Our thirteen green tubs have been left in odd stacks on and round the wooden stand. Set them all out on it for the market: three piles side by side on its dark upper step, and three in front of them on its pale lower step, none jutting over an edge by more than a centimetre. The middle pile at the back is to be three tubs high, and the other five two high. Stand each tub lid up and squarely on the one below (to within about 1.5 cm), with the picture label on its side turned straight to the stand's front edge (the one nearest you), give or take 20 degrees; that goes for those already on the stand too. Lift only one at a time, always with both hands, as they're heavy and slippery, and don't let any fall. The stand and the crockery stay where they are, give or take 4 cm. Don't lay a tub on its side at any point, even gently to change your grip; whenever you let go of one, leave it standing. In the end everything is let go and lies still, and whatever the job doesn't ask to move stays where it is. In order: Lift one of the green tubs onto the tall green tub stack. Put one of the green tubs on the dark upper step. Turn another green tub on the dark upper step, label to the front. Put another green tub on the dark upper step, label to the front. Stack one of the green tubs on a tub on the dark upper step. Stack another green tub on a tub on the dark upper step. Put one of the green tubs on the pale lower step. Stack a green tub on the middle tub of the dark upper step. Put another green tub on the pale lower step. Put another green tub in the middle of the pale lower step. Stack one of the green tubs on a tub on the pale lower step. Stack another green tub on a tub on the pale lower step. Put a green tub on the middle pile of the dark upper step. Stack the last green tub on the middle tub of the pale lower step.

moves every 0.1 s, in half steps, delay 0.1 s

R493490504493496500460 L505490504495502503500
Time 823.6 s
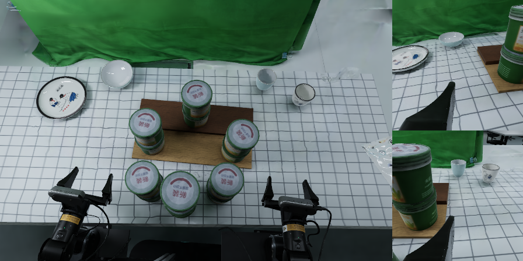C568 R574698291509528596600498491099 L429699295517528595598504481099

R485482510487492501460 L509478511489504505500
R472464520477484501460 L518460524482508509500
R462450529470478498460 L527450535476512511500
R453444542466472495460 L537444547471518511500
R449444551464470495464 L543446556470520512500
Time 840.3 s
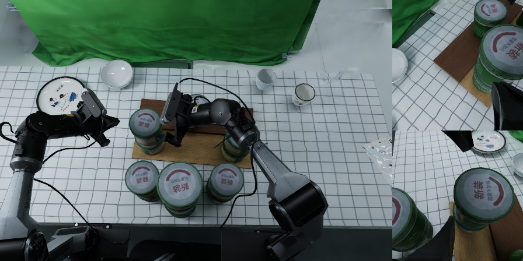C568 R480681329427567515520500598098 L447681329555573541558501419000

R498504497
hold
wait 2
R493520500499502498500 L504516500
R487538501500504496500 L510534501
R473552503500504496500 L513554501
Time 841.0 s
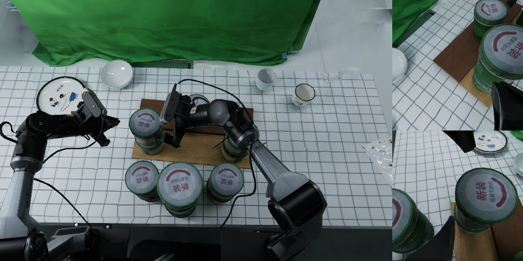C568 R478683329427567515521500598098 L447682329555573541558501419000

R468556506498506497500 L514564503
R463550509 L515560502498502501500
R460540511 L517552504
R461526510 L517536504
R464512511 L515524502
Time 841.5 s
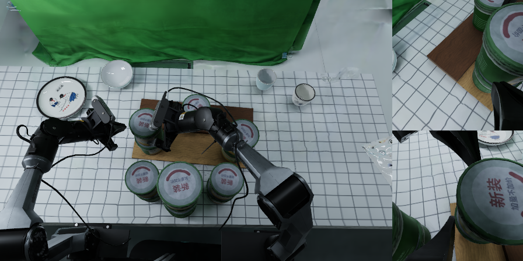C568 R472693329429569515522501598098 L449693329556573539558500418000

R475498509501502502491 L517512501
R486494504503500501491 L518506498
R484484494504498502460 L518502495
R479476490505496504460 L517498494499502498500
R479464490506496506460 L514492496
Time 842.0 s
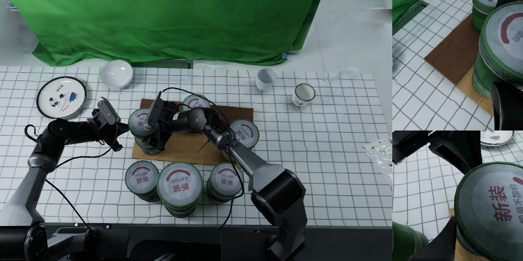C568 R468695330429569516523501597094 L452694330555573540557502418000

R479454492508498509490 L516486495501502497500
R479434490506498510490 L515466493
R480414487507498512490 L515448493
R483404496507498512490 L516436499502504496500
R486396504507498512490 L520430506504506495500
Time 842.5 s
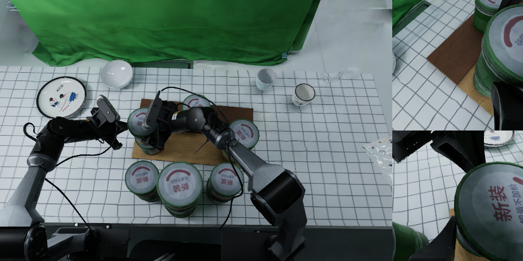C568 R468692331430569516524501597094 L451691331554574540558501419000

R494400528509498511490 L531434530504510495500
R499410548508500509490 L538442552503514493500
R499428543506500510490 L539462546501512494500
R499446548505498508490 L539478551498514494500
R499454555505496508490 L542486559500514496500
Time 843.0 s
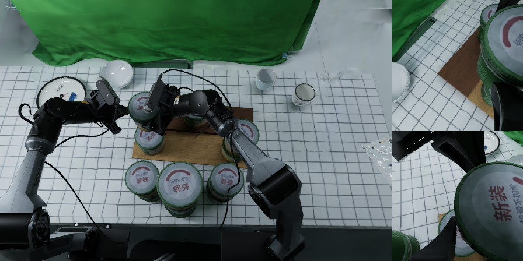C568 R470684340430569518525500597094 L453683340556572540555503416000

R496456557506496510490 L541486561500514496500
R493472556508494509490 L539504561500514496500
R488488555508492509490 L536518557501514497500
R485486536508492509490 L533516541501512497500
R476498525506490510490 L525528529501510497500
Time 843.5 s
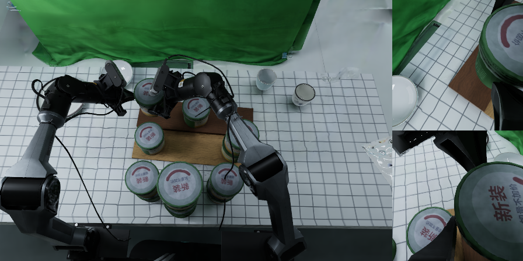C568 R472689354430569517524500597094 L456688354558574535550501413000

R468508520506486510490 L519538523502508499500
R465496513507486512490 L518524517503506498500
R458498501507484512490 L510528505503504498500
R449502490509480511490 L501534494501500497500
R451504486509482511490 L505534492
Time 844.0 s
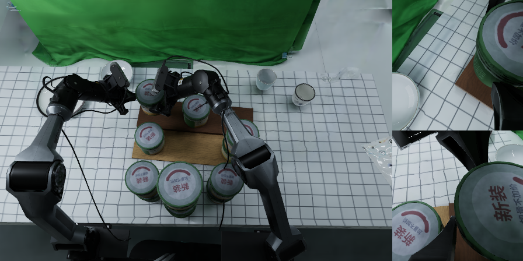C568 R470700360429569512517500599094 L454699359557576533549501413000

R458504486506488510490 L512534493
R468496487506492510490 L521526496504504495500
R471488488507496512490 L526520500506504494500
R472484489507496512490 L526516500504504495500
R469482489507496512490 L523512499504502495500
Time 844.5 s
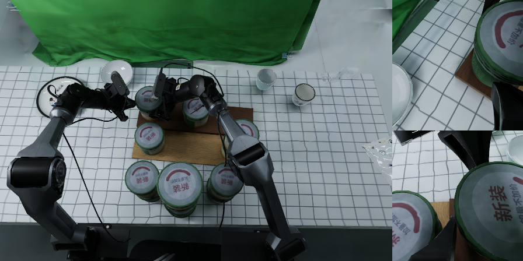C568 R468710359428569508512501599094 L452709358556576532549501413000

R474480488505496508490 L522502498
R478488488502496506490 L521500496502502496500
R489494493499498503490 L515498498501502497500
R500500500500500500490 L506498498499500498500
R501498502500502500514 L499496498
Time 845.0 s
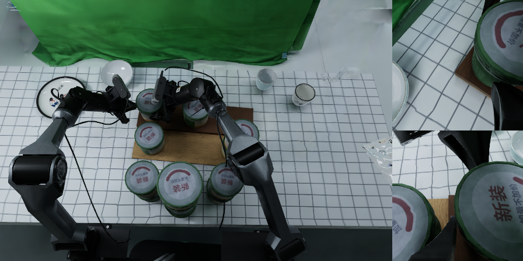C568 R468714360428569508512500599094 L452713358556576532549501413000

R502498503501502502506 L492496498
R519490500500502500505 L485490498
R535478499 L480484494
R550456497 L484466494
R562436501503502501500 L490448495
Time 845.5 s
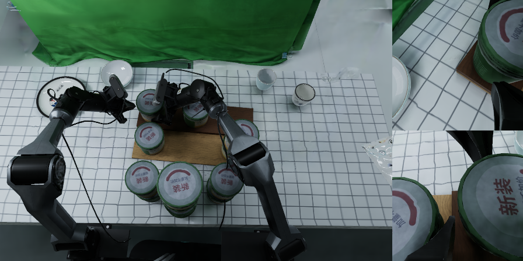C568 R470715358429570507512502599098 L449712358557576532550499413000

R561420499503502498500 L492428495
R553416495 L489418493
R535440492 L491438494
R522466493 L494462494
R515480498 L498482494
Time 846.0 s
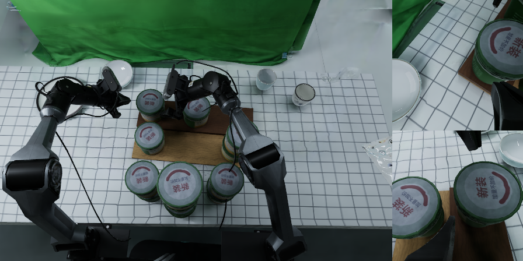C568 R478703358429570509512500599098 L447702358558575532549500413000

R511484498 L498486494
R512484500 L498486497
R512482500 L500486496
R510484501 L500488496
R506488501 L499492498
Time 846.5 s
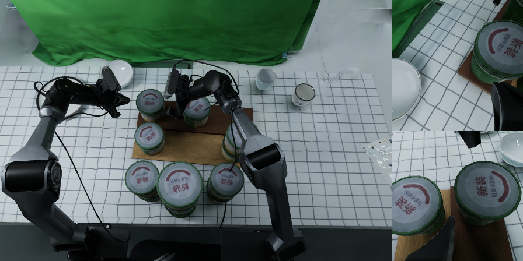C568 R479702358429570509513500599098 L447701357557576532549500413000

R503494501 L500496500
hold
hold
hold
hold
R513496501498500501460 L513494494499496506540
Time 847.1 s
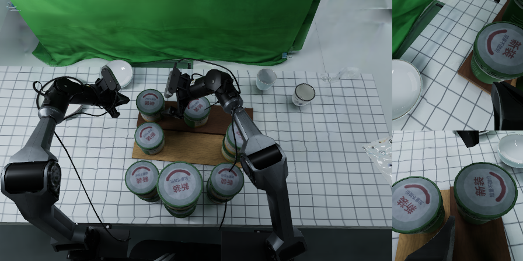C568 R480701358429570509513500599098 L447700357557576532549500413000

R525492506495502503460 L526488488496494512540
R547486511493506507460 L549482481495490518540
R560482512491508513460 L567478479494486520540
R567482512492508514460 L577482480496480519540
R567486509492508514465 L581486482499478517539
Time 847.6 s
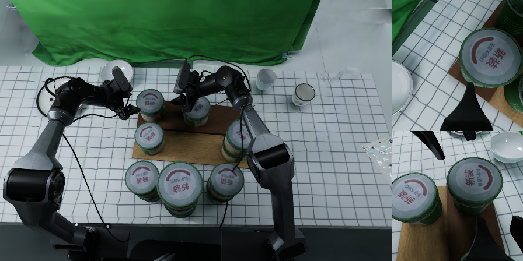C568 R489698361427567511518504598019 L457697352546583530553501416076

R550492504495506510481 L562492489500482512522
R547494503495504510500 L561494492503480508508
R553496505498504511500 L567496490503478505500
R544498503496504509500 L560496493507480503500
R551502506499504510500 L568498492507480500500
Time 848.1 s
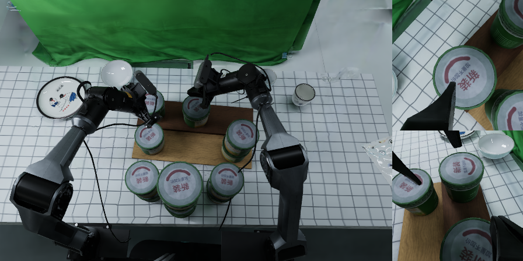C568 R500696363423563513522507597000 L470697349536587534563504422098

R553504505499504510500 L575502491508478497500
R542506502500502507500 L563506491507480496500
R544510503502502506500 L565510490506480494500
R542512502503500505500 L563516491506480494500
R539512501503500505500 L561518492505480492500
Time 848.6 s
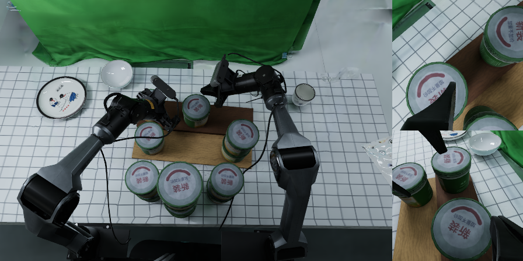C568 R512696365421560516525507596000 L484695346532584543574506433098

R533514500503500505500 L554522492505482492500
R526514500505500504500 L544524495502486492500
R521514499 L537524495502488492500
R516512499 L532522499501492494500
R513510499504500502500 L527522497501494494500
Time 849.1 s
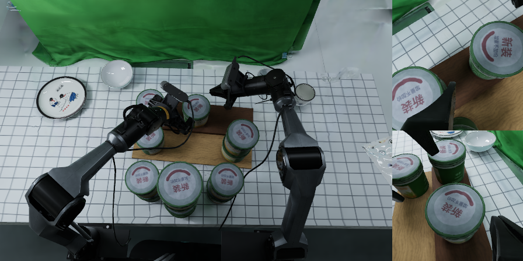C568 R519698365421558519526504597000 L492697344531582549582503442098

R506508498 L521520499
R506510498 L521518499501496497500
R507510500 L521520499501496497500
R510512501501500502500 L524520497500496496500
R510512501503500501500 L524518497501496494500
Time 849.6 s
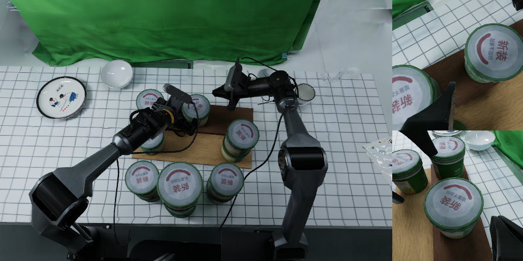C568 R520699365421558519525503597000 L495698344531581550584501446098

R506510501 L518516498
R500508500 L512516500
R498506501 L510516501
R498506501 L507518500
R498506501 L507518500
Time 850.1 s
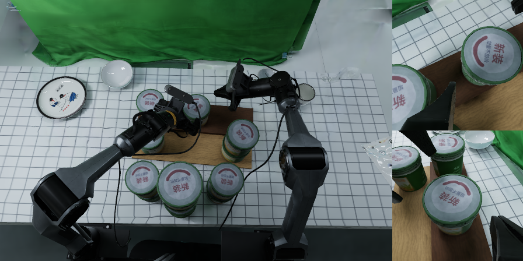C568 R521700365421558519525501597000 L496698344532580551585499448098

R498506501 L507516500
R498504501 L507514500
L504508500
L502504499
hold
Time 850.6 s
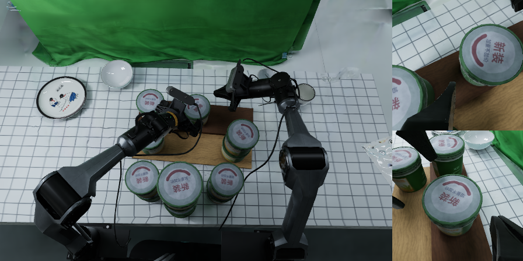C568 R521700365420557520525502597000 L497700344532580551585500447098

hold
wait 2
R496518498 L506516506
R495536496499498503500 L510532512
R492554495 L517548523
R490564495500498504500 L521554529498500501500
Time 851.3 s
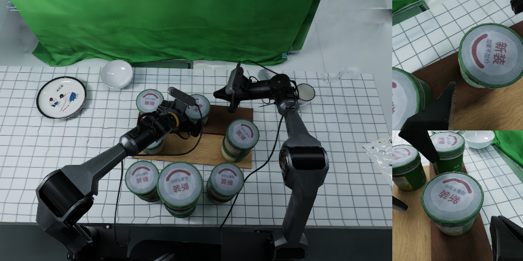C568 R521704365420556520525501597000 L499704345532580551585500447098

R487564494 L522544535
R485558495 L524530542
R484540494 L524512542
R483526492 L520506539
R481514488 L513498527503500498491
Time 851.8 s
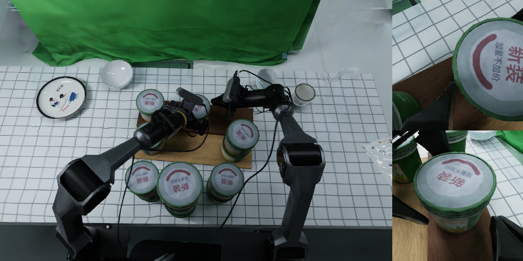C568 R520713364419555520525501597000 L503713350531581549584500446098

R478510488498496501500 L506492517503500498491
R472502482498494504500 L512478511506502494460
R467496478498490504500 L520464513509502492460
R474488481499492503500 L522452517512502490460
R478478483500492504500 L523440518513504487460
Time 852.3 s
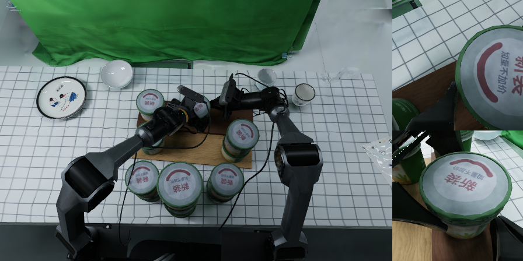C568 R517715362419555519524502597000 L504713352531581550585500447093

R478460483500492504500 L523420518515504486490
R478442483500492504500 L522402517515502486490
R478430483499492503500 L521388518515506486490
R480424484497492499500 L521378518516510485490
R482426478491496496500 L519382519518522487490
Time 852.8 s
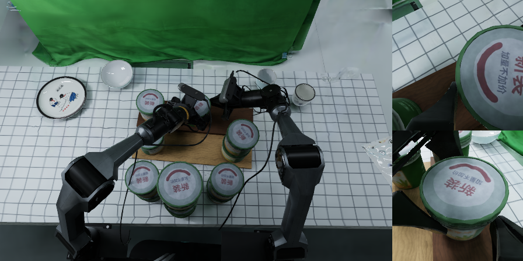C568 R517709363419556520526502597000 L504709353531582548584500446093

R482432476487498494500 L518388517519530488490
R483442473482502490500 L515400516519540488490
R483448473481506488500 L516408514517544489490
R482452471480508487500 L516414511517548489490
R483456473480510487500 L519420507515548490490
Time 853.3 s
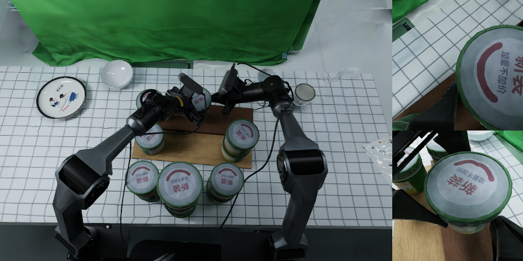C568 R518702361425564519532510594000 L503702354541582541571499430093

R484464475480512487500 L522430505515550490490
R484468475480514487500 L524438501514550491490
R484472475481516486500 L527444497514550491490
R482474476484516486500 L526448493512550490490
R481478477487516487500 L529456489511550491490
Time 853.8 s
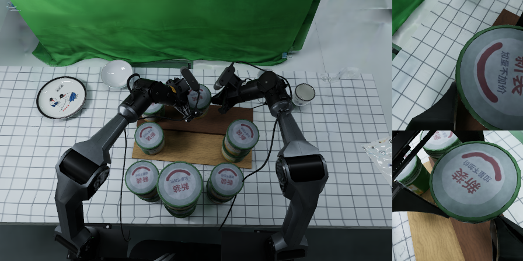C568 R519700358436575517545519587000 L503700356551581527546501411093

R480482480487516487500 L527462487510550489490
R479488482489514490500 L528468485508546490490
R478492483490512492500 L529474482508542490490
R477504491497508495500 L530486483507532489490
R480514494 L530496483505524490490
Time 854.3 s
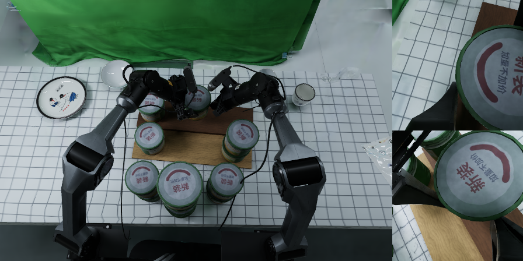C568 R519702354446583514556524579000 L502702357557581514521502402093

R479518501 L531502485504514488490
R480518506507500503500 L530500488504508488490
R480514510508500505500 L530496491504506488490
R479512511509500506500 L528494492505506490490
R479508508506500506500 L524496489502506492490
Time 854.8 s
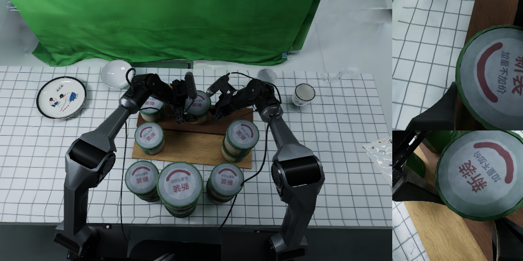C568 R519710352448585513558524578000 L503711356558581510515502401093

R483504506505500504500 L520498490500504493490
R491502508504502502500 L510498494498504494490
R498500508503502501500 L502500499498502497490
R505498508 L500496500499502498514
R513498506 L498496501501502497507
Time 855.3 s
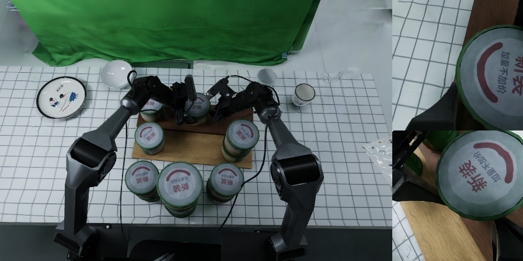C568 R519713352448585513558524578000 L503713356558581510516501401093

R519494504 L483488499501502497505
R524488501 L466478495501502494500
R523470499501502497500 L452460492501502490500
R518452498 L444438493503500486500
R515436498 L450420492504502483500
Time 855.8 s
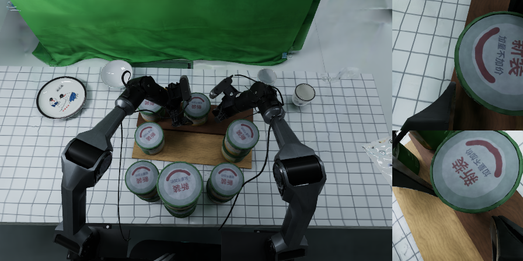C568 R522711352448584514559524577000 L498712355559580509515500401098

R517426497 L459414488503502482500
R515444498 L477436486501504487500
R511468498 L490460488499504491500
R509486499 L496480490498504494500
R507492500 L499484491
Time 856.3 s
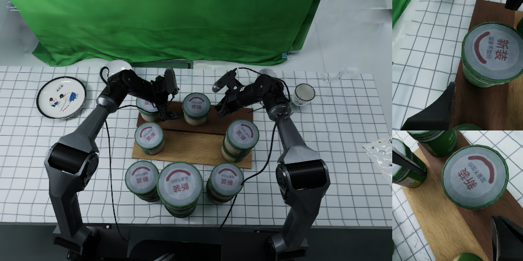C568 R523702352448584514559524577000 L491702356564576512516501401098

R507492500 L501486490
R507490500 L501486490
R506492501 L500488493
R503494501 L500490496
R503496501 L499494498
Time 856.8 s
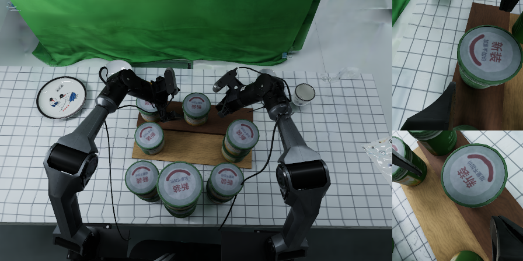C568 R524701352449585514559523577000 L491701354566575510515500401098

hold
hold
hold
hold
R502486492499506498540 L507492496502502499460
R505472485500514496540 L515484490502504496460
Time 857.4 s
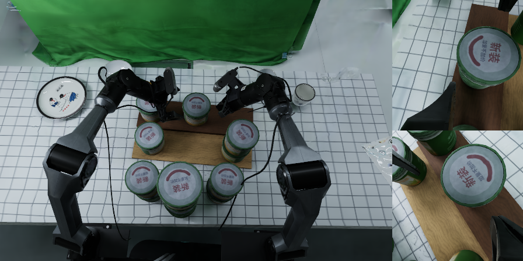C568 R524700352449585515560523577011 L491700354566574510515501401084

R511452472498526494540 L529472482504510491460
R515442460497532492540 L539464473506514487460
R508458464497526495540 L536470475505512490460
R510460460501524494538 L539470473504512488465
R515460453505524492521 L545470469503514486481
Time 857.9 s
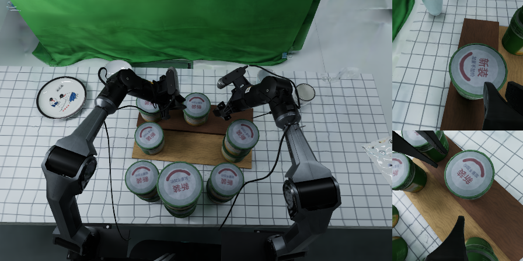C568 R527688346456587524574520565091 L496694351571569509509503400002

R520456449506526491508 L548470467502516485500
R524456445509528492500 L555468463502516485500
R530462439511528491500 L558466461503516482500
R532468435511526491500 L560464460503516482500
R521482458507518493500 L543474470503510486500
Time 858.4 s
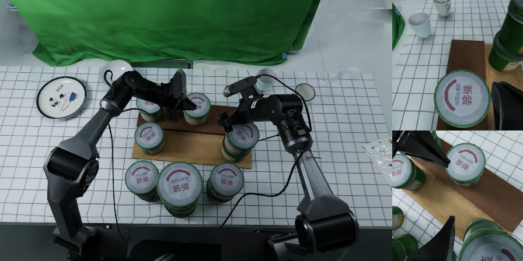C568 R532679335466588535584512552098 L505689345579562503501504400000

R523496457506516494500 L543478470501510487500
R528506447506516494500 L546478468500510486500
R533508432507518493500 L555474463500512481500
R522506453506514494500 L542482473499510487500
R519512462504512495500 L537484476500508488500
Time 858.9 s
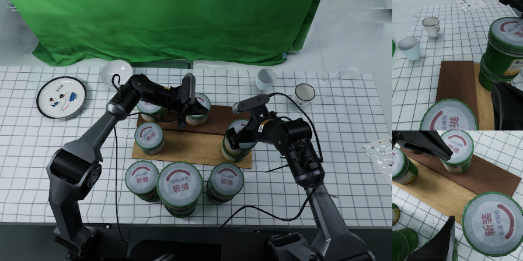C568 R539676321477588542591505541098 L515683338585552496493505400000

R516518466502510496500 L534488479499506491500
R517522463502508496500 L535488480499506491500
R516520469503506498500 L531492482499506491500
R511518476503506498500 L527494487499504491500
R504512488 L519498493500502496500
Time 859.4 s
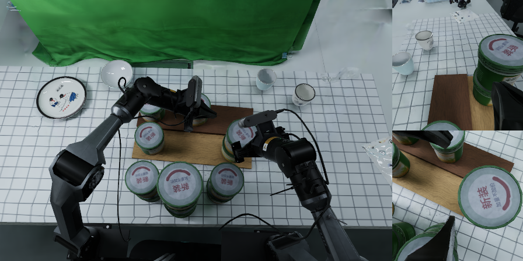C568 R543678314481588544594502535098 L519681335588547493489504401000

R502512492 L517502494500502496500
R502512492 L516504495
R502516489502500499500 L516504495
R502516489501502497500 L516506495498500497500
R504514491 L516506495
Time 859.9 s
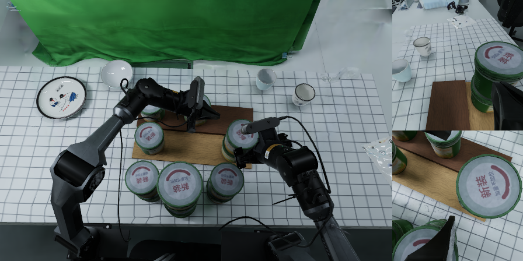C568 R545680310483588545594501533098 L522679333589544491488505401000

R502514492 L516504495498502497500
R500512496 L513504499
R497510499 L510506501
R495508503 L509508504
R496506505 L509508504
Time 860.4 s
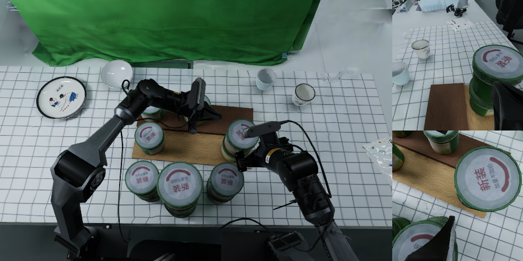C568 R546681309484588545595501532098 L523679332590543490487504401000

R498504504 L509508504
R499504503 L508508502
L508506502
L506504501
hold
